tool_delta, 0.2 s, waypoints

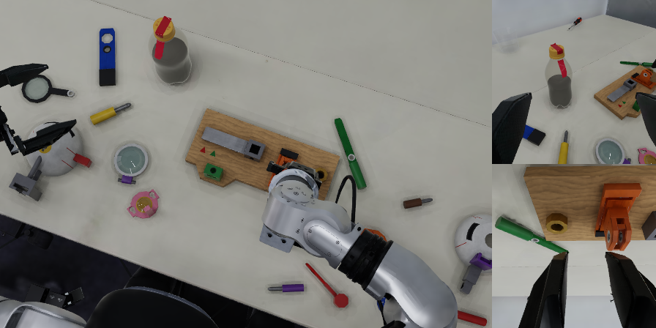R 81 869 216, 19 86 47, -93 0 36, 27. L -249 743 286, 85 21 48, 49 -1 -87, 82. Camera 941, 0 97 26, 100 0 0

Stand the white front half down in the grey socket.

R519476485497499499501 L500500500500500500500
